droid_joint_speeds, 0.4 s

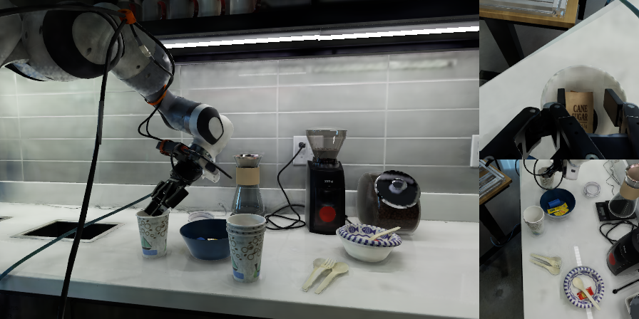R joints 26 40 5 -78 12 74 22, 423 324 115, -71 -11 -70, -17 99 1, 45. Camera 250 -418 325, 51 85 -9, 86 -52 -1

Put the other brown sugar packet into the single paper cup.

[0.00, 0.00, 0.00, 0.00, 0.00, 0.00, 0.00, 0.48]
